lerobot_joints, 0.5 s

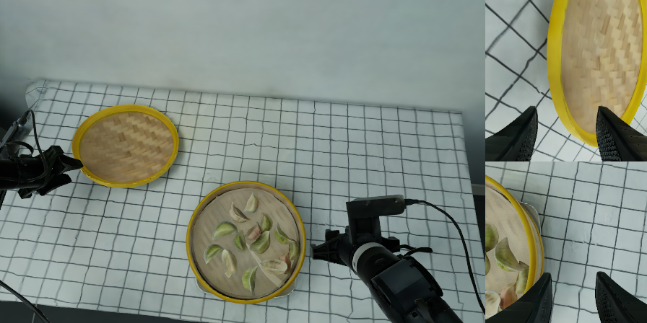R joints 29 74 -54 -13 49 28, 276 -169 180, 43 7 -90, 16 -99 0, 33. L joints 35 106 -74 -40 60 13, 378 412 121, 39 -34 -85, 56 -65 52, 42. Camera 169 0 773, 38 4 -93, 9 -100 -1
{"right_j1.pos": 29.1, "right_j2.pos": 74.5, "right_j3.pos": -53.7, "right_j4.pos": -12.8, "right_j5.pos": 49.3, "right_j6.pos": 27.6, "right_grip.pos": 33, "left_j1.pos": 35.1, "left_j2.pos": 106.5, "left_j3.pos": -73.5, "left_j4.pos": -40.2, "left_j5.pos": 59.6, "left_j6.pos": 12.6, "left_grip.pos": 42}

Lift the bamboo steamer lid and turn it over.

{"right_j1.pos": 29.1, "right_j2.pos": 74.5, "right_j3.pos": -53.7, "right_j4.pos": -12.8, "right_j5.pos": 49.3, "right_j6.pos": 27.6, "right_grip.pos": 34, "left_j1.pos": 37.3, "left_j2.pos": 110.6, "left_j3.pos": -78.4, "left_j4.pos": -42.2, "left_j5.pos": 61.9, "left_j6.pos": 13.0, "left_grip.pos": 42}
